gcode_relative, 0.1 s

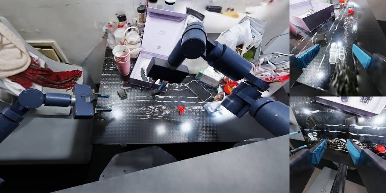R 492 -153 134, -1 34 -94, -19 -92 -33, 43. L 493 93 62, 4 -82 -57, -100 -4 0, 74. Base. Head -12 62. Camera 152 -16 705, 47 -12 -88, -21 -98 2

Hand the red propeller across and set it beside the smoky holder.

T1 G91 G1 X0.8 Y-1.2 Z0.3 A0.0 B-1.0 C2.2 S42.2
T2 G91 G1 X-0.2 Y0.4 Z1.6 A0.0 B0.0 C0.0 S74.5
